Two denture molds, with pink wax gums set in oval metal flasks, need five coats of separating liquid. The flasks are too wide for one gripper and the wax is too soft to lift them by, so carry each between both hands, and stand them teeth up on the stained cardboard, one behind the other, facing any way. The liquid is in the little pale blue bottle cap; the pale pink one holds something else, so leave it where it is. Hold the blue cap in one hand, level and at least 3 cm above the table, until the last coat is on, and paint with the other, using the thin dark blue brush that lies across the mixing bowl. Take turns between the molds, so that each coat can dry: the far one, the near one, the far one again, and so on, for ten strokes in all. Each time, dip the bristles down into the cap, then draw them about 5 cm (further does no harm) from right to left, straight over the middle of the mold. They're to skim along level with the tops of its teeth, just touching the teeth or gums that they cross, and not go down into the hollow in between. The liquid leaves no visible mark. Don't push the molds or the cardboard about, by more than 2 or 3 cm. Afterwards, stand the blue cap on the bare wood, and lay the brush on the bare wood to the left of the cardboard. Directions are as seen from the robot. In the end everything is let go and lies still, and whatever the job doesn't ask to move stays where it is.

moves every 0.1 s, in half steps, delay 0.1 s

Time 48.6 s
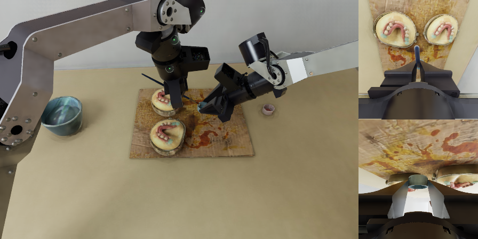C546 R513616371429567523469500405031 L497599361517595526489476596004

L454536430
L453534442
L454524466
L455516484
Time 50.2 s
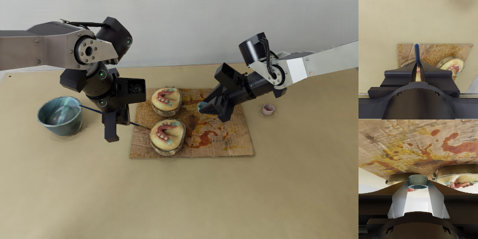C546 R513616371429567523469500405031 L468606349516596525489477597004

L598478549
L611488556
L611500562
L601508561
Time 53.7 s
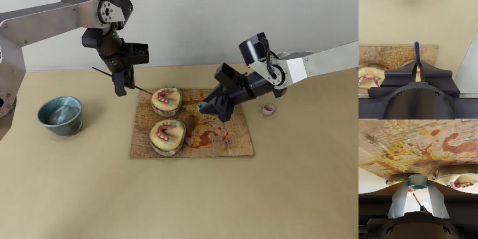C546 R513616371429567523469500405031 L466607382516595525488476596004

L566468471
L604474457
L617478450
L615486446
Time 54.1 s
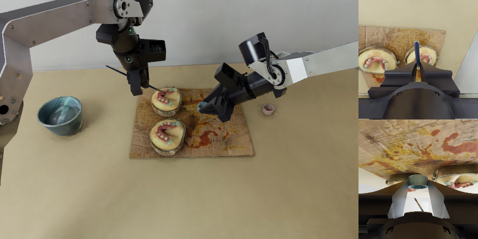C546 R513616371429567523469500405031 L480602376516595526488476596004

L605496445
L576510462
L555518477
L536532492
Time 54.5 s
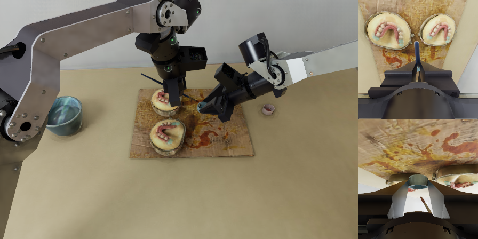C546 R513616371429567523469500405031 L499601366517595526490476597004

L530542498
L516530501
L506516498
L500504498
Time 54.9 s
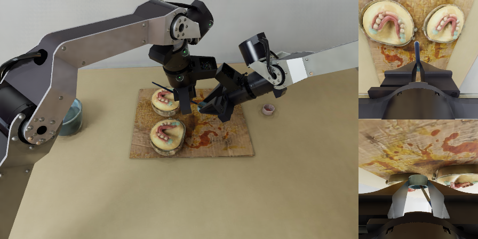C546 R513616371429567523469500405031 L503607366517595526490476597004

hold
hold
L488470499
L478438499
L467440480
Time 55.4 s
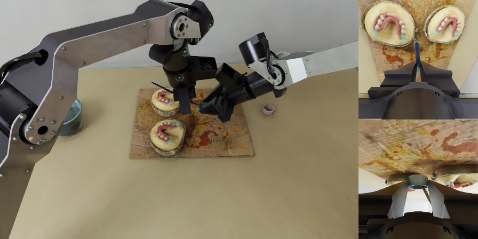C546 R513616371429566523469500405031 L502605365516596524490477597004

L464456468
L459496438
L460524422
L454536428
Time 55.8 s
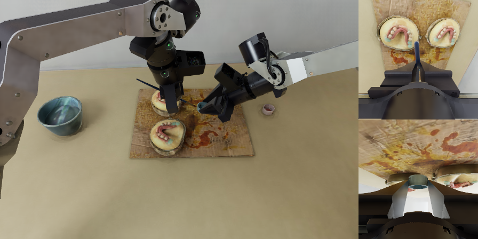C546 R513616371429566523469500405031 L495601359517595526489476596004

L453536440
L454524466
L455516484
L456508496
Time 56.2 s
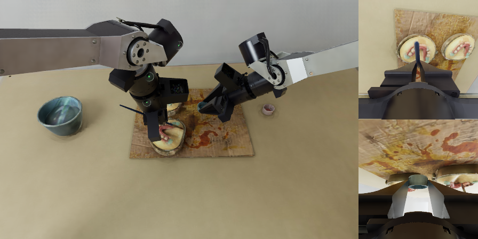C546 R513616371429566523469500405031 L487608349516595525490476597004

L458506496
L460500496
L460498496
L458498496
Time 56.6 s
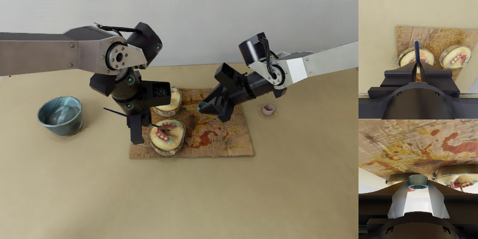C546 R513616371429566523469500405031 L479609349516595525489476597004

L456498496
L458496496
L460494496
L476482501
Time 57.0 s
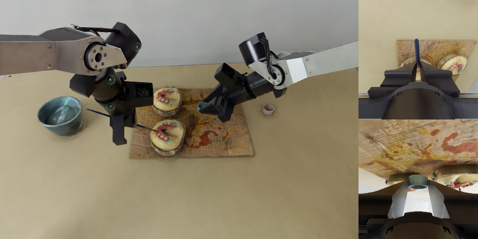C546 R513616371429566523469500405031 L470609348516595525489476597004

L490470503
L529466518
L562464533
L600476549
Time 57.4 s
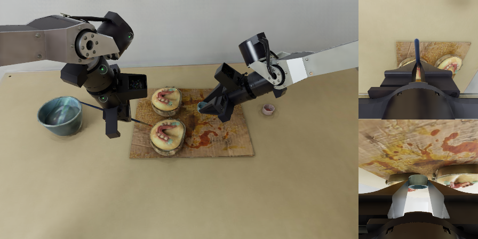C546 R513616371429566523469500405031 L471604350516595525489476596004

L613488556
L611500560
L601510561
L576520546
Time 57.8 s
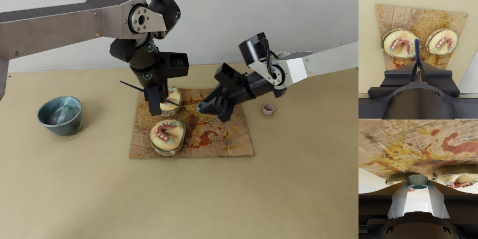C546 R513616371429566523469500405031 L491600360517595526489475596004

L558528531
L541538514
L534544506
L520530501
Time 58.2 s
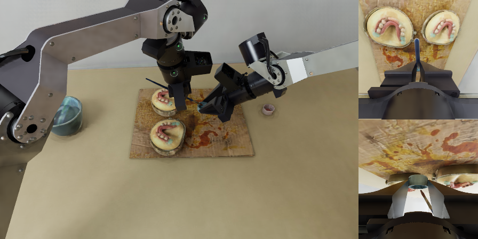C546 R513616371429566523469500405031 L501604366517595526489476596004

L508512500
hold
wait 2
L490480499
L478458499
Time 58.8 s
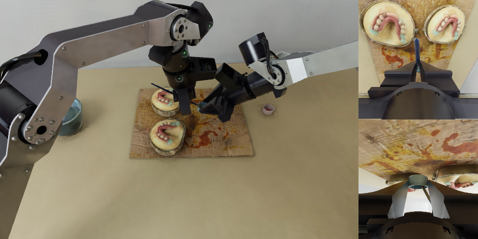C546 R513616371429567523469500405031 L503607366517595525490476597004

L467464518
L458476542
L451506564
L452532574
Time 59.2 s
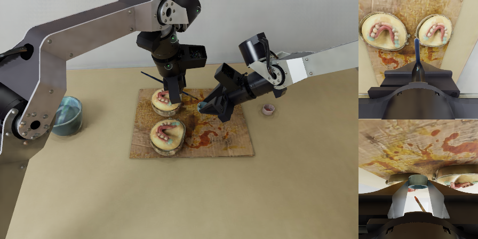C546 R513616371429567523469500405031 L497601371517595527490475596004

L453540562
L454538546
L459520524
L461504510
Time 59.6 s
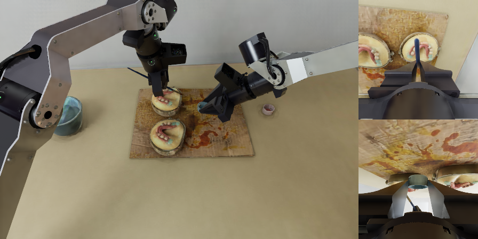C546 R513616371429567523469500405031 L487608382516595525489476597004

L462500498
L460500496
L460500496
L458498496
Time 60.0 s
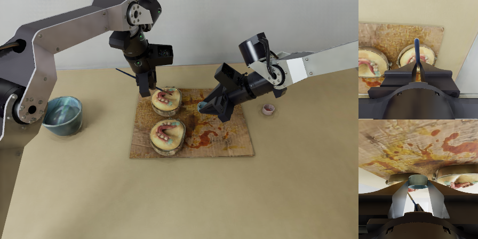C546 R513616371429567523469500405031 L479609382516595525489476597004

L458496496
L456496496
L458494496
L458492496
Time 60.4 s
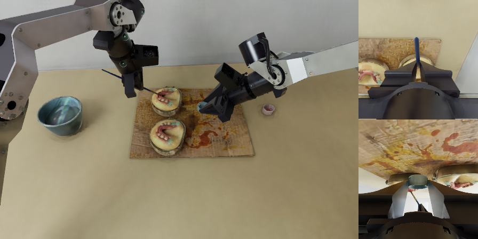C546 R513616371429567523469500405031 L471609382516595525489476597004

L476480493
L490468491
L531464480
L568466471
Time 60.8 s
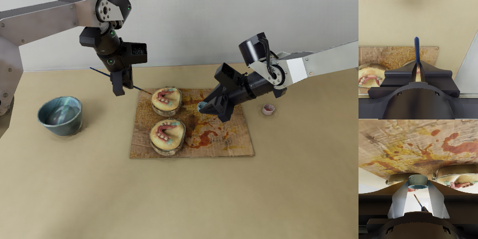C546 R513616371429567523469500405031 L466607381516596525488477597004

L604472457
L617478450
L615486446
L605494445
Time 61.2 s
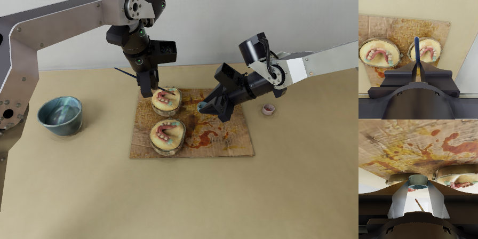C546 R513616371429567523469500405031 L485602373517595526488476596004

L576510460
L555516477
L538530492
L530540500
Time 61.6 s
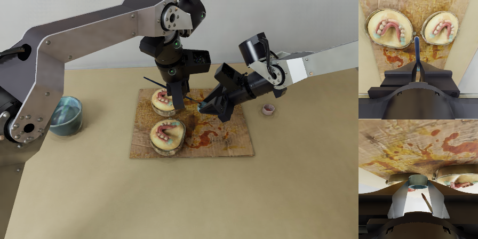C546 R513616371429567523469500405031 L500603366517595525490476597004

L516530501
L506514498
L502504498
hold
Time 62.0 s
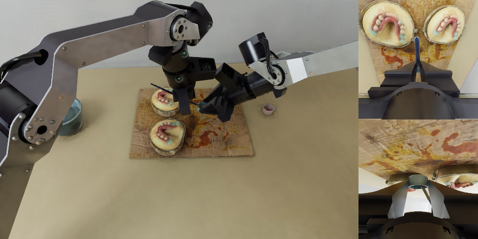C546 R513616371429567523469500405031 L503607366517595525490476597004

hold
L490468499
L478438499
L469440480
L462456468
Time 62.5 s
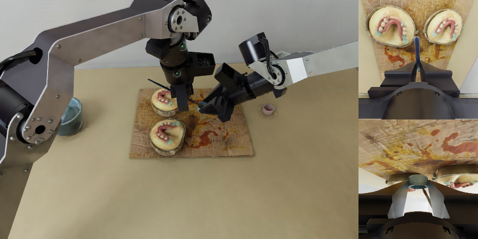C546 R513616371429567523469500405031 L501602365516596525489477597004

L457498438
L458528424
L454538428
L453536440
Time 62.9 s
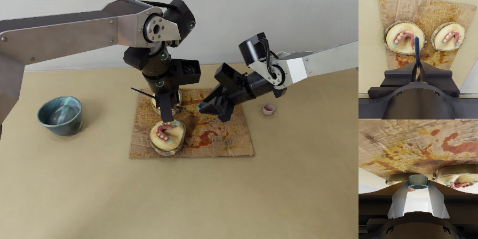C546 R513616371429567523469500405031 L493603355517595525489476597004

L454524466
L455516482
L454508496
L458506496
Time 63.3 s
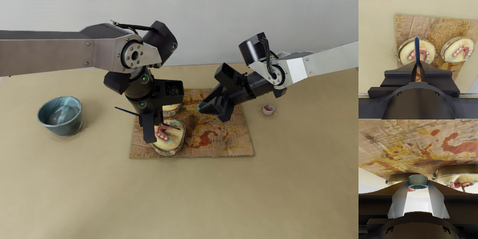C546 R513616371429567523469500405031 L485609349516595525490476597004

L458502496
L458500496
L456498496
L456498498
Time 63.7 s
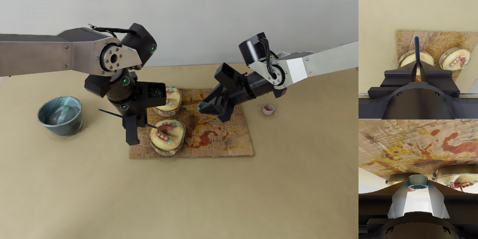C546 R513616371429567523469500405031 L476609348516595526490476596004

L458494498
L458492496
L456478496
L454468496
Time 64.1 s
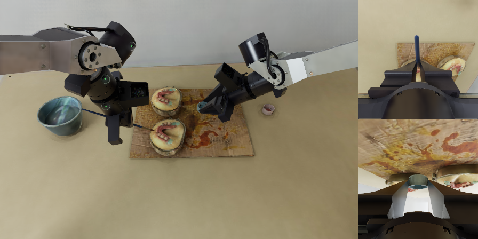C546 R513616371429567523469500405031 L468608348516595526490476596004

L472480505504492496496
L489498511508482494496
R514500497 L497518518513466489496
R526500491 L495530522517454485496
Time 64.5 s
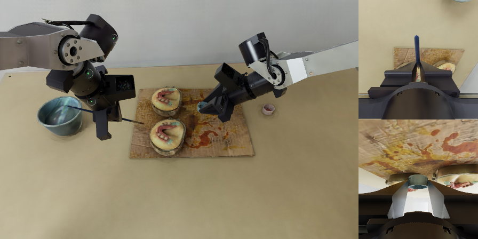C546 R513616371429566523469500405031 L463606351516594531478473594004

R559502481 L491532520519450479496
R588506472 L491532514521450477496
R606506467 L486532507519450475496
R608504464 L486532501520452471496
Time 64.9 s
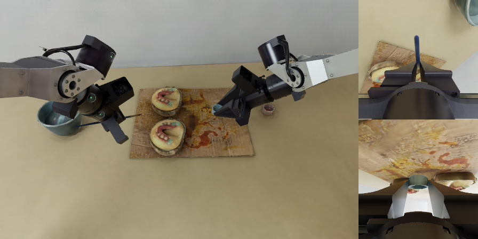C546 R525616368429566523470501405031 L462612356515585550441467574004

R608504462 L480530497520452469496
R608504460 L480532493520454467496
R600508463 L479530487518456465496
R590512467 L475530481518458463496
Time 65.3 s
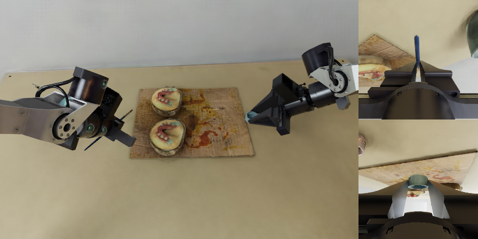C546 R546617361429566524470502405031 L458617357514573567412478542004

R559524475 L475528479518464465496
R533534484 L475528477514468469496
R509538488 L485528481507480480496
R504538492 L493530486502492492496
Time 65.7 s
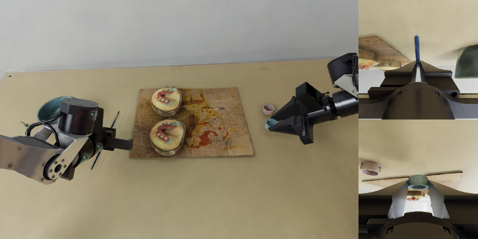C546 R556620358429566525469503405031 L454620354511560579401498516004

R502532492 L496530492
R502524494 L496530494
R502518496 L498522496
R502512496 L498518498
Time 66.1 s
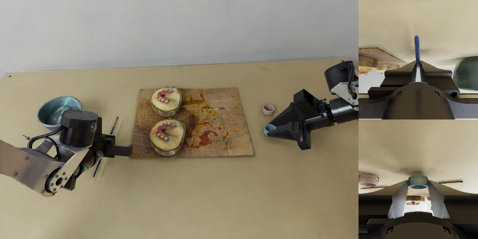C546 R557625358429566524469502405031 L454625353511559580401500514004

R502510494 L500510500
R502508496 L498506498
R502506496 L498504498
R502504496
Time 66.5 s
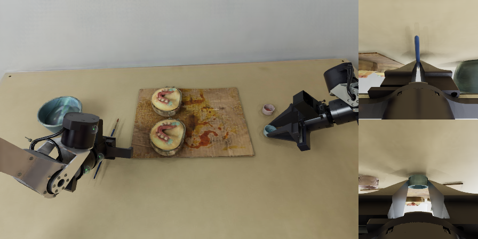C546 R557625358429566524469502405031 L454626353511559580401500514004

R502504496
R500504496
R500504498
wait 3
R500502498500500500526 L500500500500502500528
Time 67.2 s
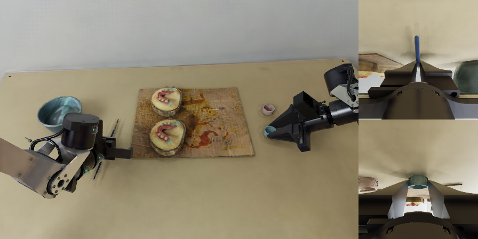C546 R557626358429566524469501405031 L453626353511560580401500514004

R500500498500500500526 L500500500500500500528
R500500500500500500517 L502500500500500500519
hold
hold
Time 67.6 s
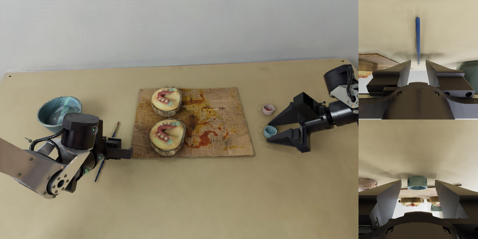C546 R557626357429566524469501405055 L454626353511560580401500514031

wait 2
R504488500 L500490496
R506478498 L498480494
R514452497 L499448486
R520426499 L499424480
